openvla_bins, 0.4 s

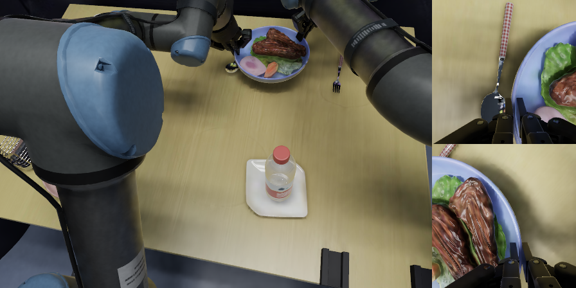R 247 -312 908, -15 47 87, 86 -38 36, 7. L 56 -270 909, 32 18 93, 95 -2 -32, 6. Camera 760, -9 -46 -89

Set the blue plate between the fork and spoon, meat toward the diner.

142 118 134 127 121 115 0 144 127 130 126 121 117 1
